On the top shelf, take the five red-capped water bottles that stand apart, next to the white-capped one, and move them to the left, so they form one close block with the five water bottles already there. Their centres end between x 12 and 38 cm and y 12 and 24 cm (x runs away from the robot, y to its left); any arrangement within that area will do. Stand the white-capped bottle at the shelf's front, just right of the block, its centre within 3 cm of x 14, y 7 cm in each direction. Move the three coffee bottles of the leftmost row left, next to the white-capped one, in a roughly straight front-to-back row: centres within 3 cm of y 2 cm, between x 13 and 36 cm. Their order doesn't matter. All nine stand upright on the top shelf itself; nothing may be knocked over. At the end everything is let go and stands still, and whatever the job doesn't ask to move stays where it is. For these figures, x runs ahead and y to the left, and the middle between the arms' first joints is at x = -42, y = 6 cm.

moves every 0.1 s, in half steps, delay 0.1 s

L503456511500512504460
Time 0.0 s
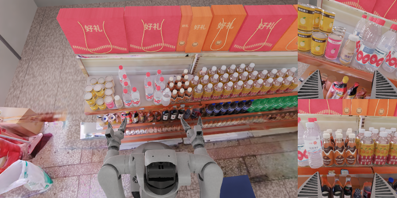C560 R575792377496534594600500504119e559752214 L444796374496538593594471516119e464753213

L507412520499526509460
L522386534504532509460e305530532
L531382539504536514479e276526561
L541374545502540517488e262522601
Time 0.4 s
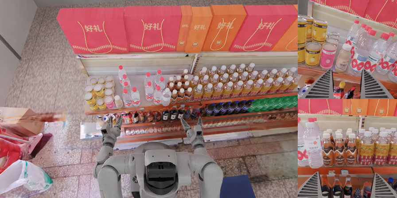C560 R575792377496534594600500504119e559752214 L444781378507538592596474503054e444758218

L550362553502544520500e248496633
L560352561505548524500e242456659
L569342568506552525500e254416678
L553376552506538522500e323424640
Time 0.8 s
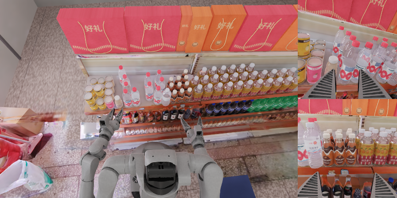C560 R575792377496534594600500504119e559752214 L450768384521538590596477487054e417757230

L560392556507536520500e363412638
L567418560509534517500
L564442556507528511500
L559458549505524508500
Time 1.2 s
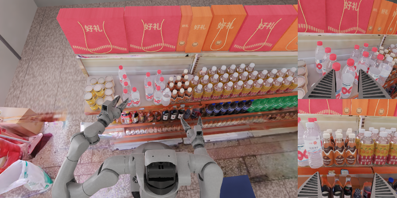C560 R575792377496534594600500504119e559752214 L462750395538538584592489463054e391742255

L554464546505520508500
L529474529504512505500
L534482529500512507500
L546488541498514508500
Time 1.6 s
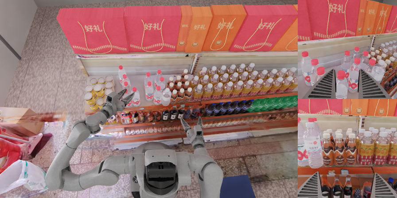C560 R575792377496534594600500504119e559752214 L472745403547539579587494451054e386729271

L559484546498516511500
L537486528500510507500
L537496528498506508500
L548506540491502511500
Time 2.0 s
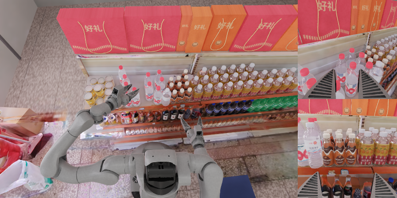C560 R575792377496534594600500504119e559752214 L480743410551543575583498445054e385718282

L556504547489502515500
L535472544500500512500e504476600
L544470556498500515500e508518653
L558478564494502518500e522540696
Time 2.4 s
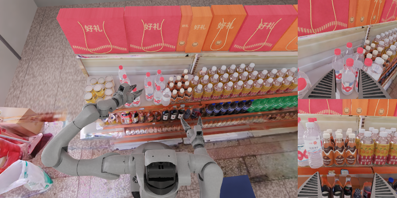C560 R575792377496534594600500504119e559752214 L485750414550550571583495445054e386714294

L580484565492504518500e537536717
L590474555494510518500e541514698
L596480545497514521500e550492680
L584482538500514521500e548474644
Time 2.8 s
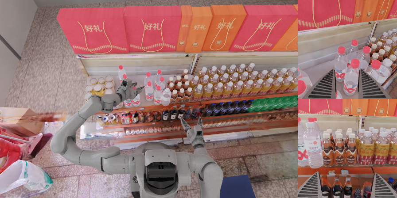C560 R575792377496534594600500504119e559752214 L490755422546558567585495447054e388720314

L561476531501510514500e538468597
L531472525501504505500
L514494515
L512506507499500502500
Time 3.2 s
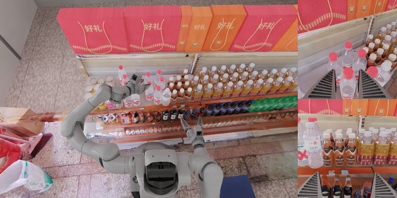C560 R575792377496534594600500504119e559752214 L498754427544561565583500444054e394717329

L508510507e506480510
L508506507497502501500e505476508
L502492513499500502500
L503500511
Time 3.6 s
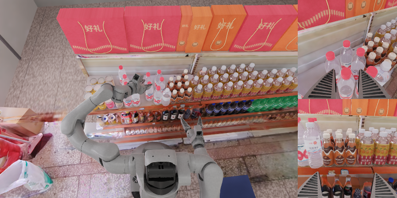C560 R575792377496534594600500504119e559752214 L500756429544563564583500444054e395715331

L509506505
L505506503
L501504503e500482500
Le498482499
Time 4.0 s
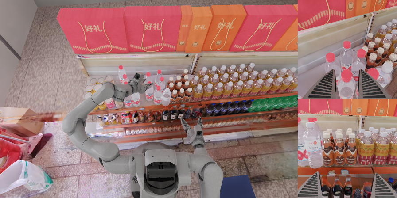C560 R575792377496534594600500504119e559752214 L501757429544564563582500443054e396714333

L497488505
L501492503
L502494501
hold
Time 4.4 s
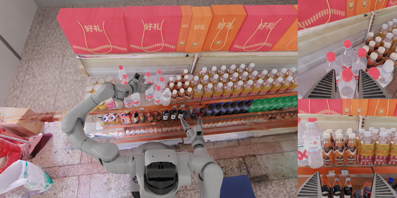C560 R575792377496534594600500504119e559752214 L501757429543564564583500444054e396713332

hold
hold
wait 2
L507520511499500502492
L512534519499500502492
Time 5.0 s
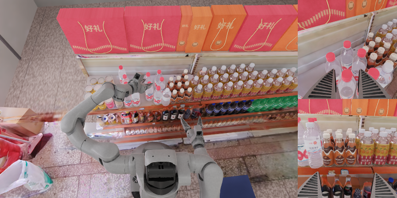C560 R575792377496534594600500504119e559752214 L501757430543564564583501444051e396713333

L515530514
L509530508498500499495
L506530506498500499495
L505530503
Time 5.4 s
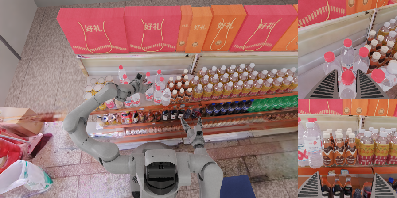C560 R575792377496534594600500504119e559752214 L503762433543564564583501444042e398715335

L503520502
L502510501498500499477
L500506500498500499477e498492496
L500504500500500500488e498492496
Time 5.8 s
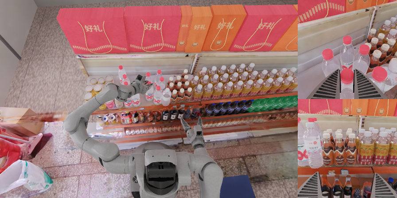C560 R575792377496534594600500504119e559752214 L503765433543564564583500444030e398717335

L498502499500500500488
L499504497500500500488
L499490497
L498474499
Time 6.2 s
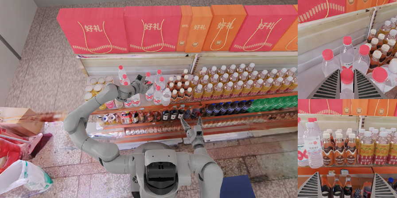C560 R575792377496534594600500504119e559752214 L503765433543564564583500444030e398716335

L500476500
L499484506
L499494502
L500496500
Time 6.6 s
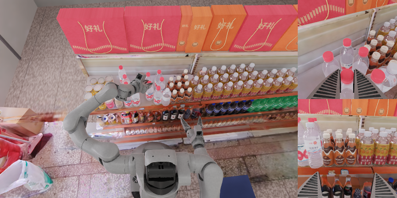C560 R575792377496534594600500504119e559752214 L503762433543564564583500444030e398714335

L500496500
hold
L499496502
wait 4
L484500504
L469500510
L446502517
L434506522
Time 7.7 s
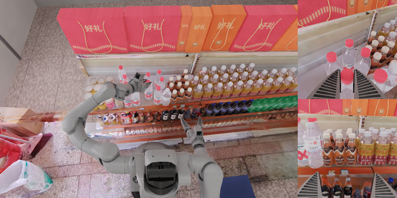C560 R575792377496534594600500504119e559752214 L500761434544564564582500443030e396714333

L426508524
L428508520
L453508512
L462506510
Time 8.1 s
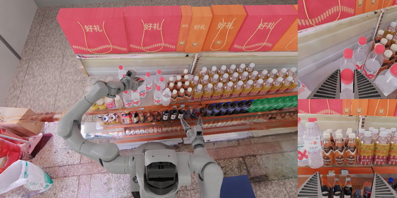C560 R575792377496534594600500504119e559752214 L486761438543564564583501444030e393712326

L462504510
L457504514
L469506510
L478508506
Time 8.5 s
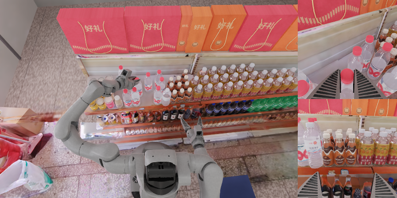C560 R575792377496534594600500504119e559752214 L480761440543564564582500443030e391712324

L480512507
L480512507
L486508504
L495506504
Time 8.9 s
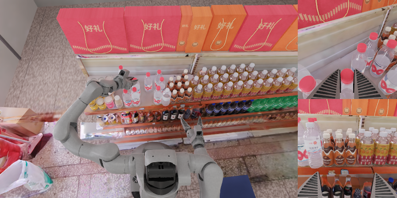C560 R575792377496534594600500504119e559752214 L476764440543564563582500443030e391712322

L500508504
L501510503
L502512501
L503512502e501516503
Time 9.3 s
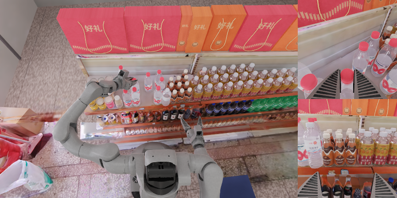C560 R575792377496534594600500504119e559752214 L476765441543564564583500444030e390712322

L503510499500500500516e502514504
L503514495497500501516
L501510498497500501512
L502510497
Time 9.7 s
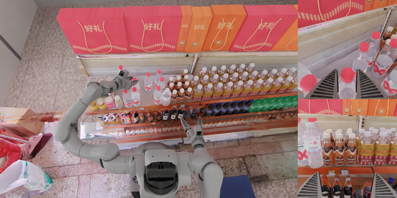C560 R575792377496534594600500504119e559752214 L476765442543564564583501444044e391714322

L502508497
L500508496
L500508496
L501506498
L501504498
hold
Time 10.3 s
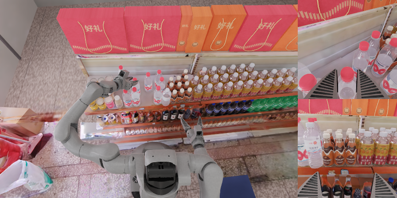C560 R575792377496534594600500504119e559752214 L476766441543564564583500444045e391714322

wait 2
L500470500500500500505
L500438500500500500505
L513430510503500499507
L529440517503500499505
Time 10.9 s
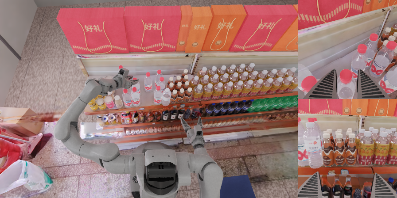C560 R575792377496534594600500504119e559752214 L477760441543565563583500444049e392712324

L551468523
L561488527
L561496522
L538492515
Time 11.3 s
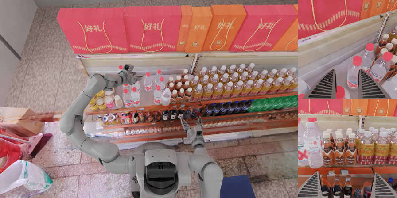C560 R575792377496534594600500504119e559752214 L486756445543565563583500444052e396711332

L531494514e513484517
L530498516e513484517
L528484519
L524490514
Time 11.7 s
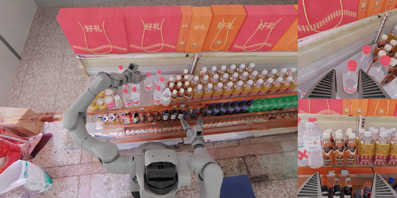C560 R575792377496534594600500504119e559752214 L492757447543565563583500444052e399710337

L522496510
L517496510
L516494509
L513494510e504486505
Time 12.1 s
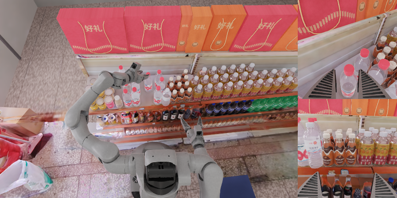C560 R575792377496534594600500504119e559752214 L496757449543565563582500443052e401710340

L512494507e504486505
L510486511
L509490508
L505494508
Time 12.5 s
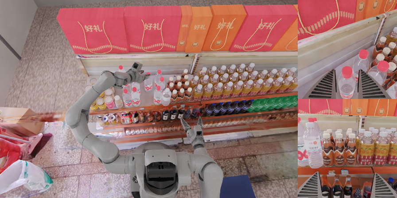C560 R575792377496534594600500504119e559752214 L498757449543565563582500443052e402709341

L501492505
L501494505
L501494505
L501494505
L500496504
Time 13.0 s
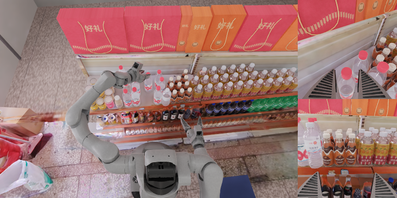C560 R575792377496534594600500504119e559752214 L498757449543565563583500444052e403709341

L499496502
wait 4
L508518514500500500493
L515532523500500500493
L517534515
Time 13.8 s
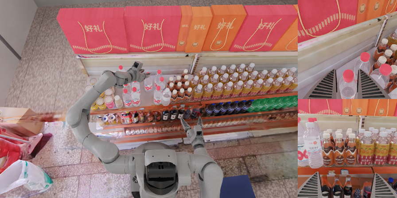C560 R575792377496534594600500504119e559752214 L498758452543564564583501444047e403709342

L514530508500502500495
L508530507500500500495
L508530502
L506522501
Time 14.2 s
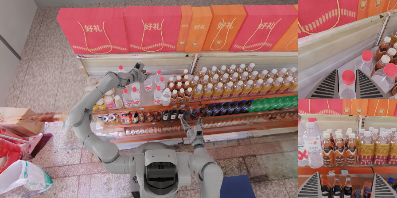C560 R575792377496534594600500504119e559752214 L500763454543564564583501444040e405712344

L504512498498502499477
L504506498498502499477
L500506500500500500488
L498506499499500502488
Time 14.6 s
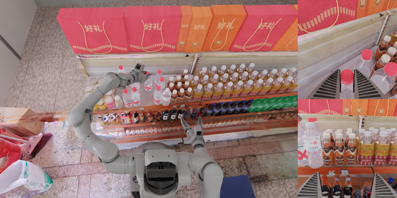C560 R575792377496534594600500504119e559752214 L501765455543564564583500444030e405713344

L499506497499500502488
L499490497
L499474497
L501478498
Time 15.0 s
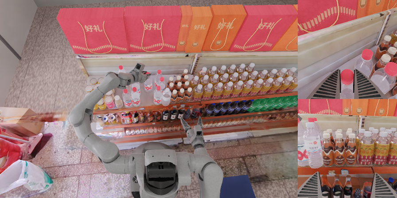C560 R575792377496534594600500504119e559752214 L501764454543564563583500444030e405712344

L501484503
L502490501
L502490501
L502492501
L502492501
L502492501
